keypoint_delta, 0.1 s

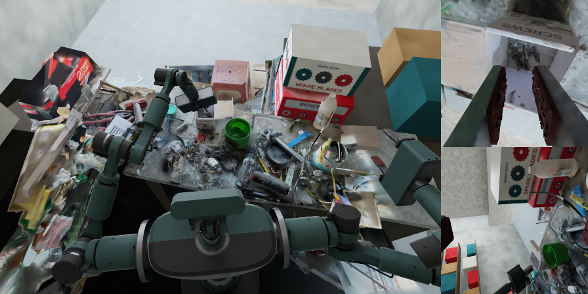R 439 596 349, -7 35 93, 4 94 -35, 86. L -87 851 690, 18 94 28, -96 23 -16, 16. Camera 983, -1 86 51, 100 2 0

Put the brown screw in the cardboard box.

R500500500 L506493466483505469476516456
